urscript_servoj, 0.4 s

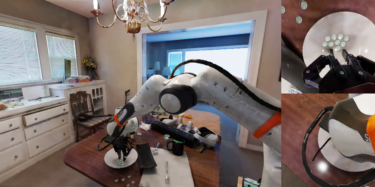R joints 11 58 -17 -81 22 138 64, 710 -31 23, 0 2 -100, 98 19 1, 34. Camera 123 515 621, 61 -77 -20, -78 -62 0
servoj([0.1872, 1.0174, -0.2937, -1.4214, 0.3796, 2.4091, 1.1120])
rq_move(158)

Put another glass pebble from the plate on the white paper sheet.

servoj([0.2033, 1.0083, -0.3172, -1.3966, 0.3588, 2.3558, 1.1504])
rq_move(159)
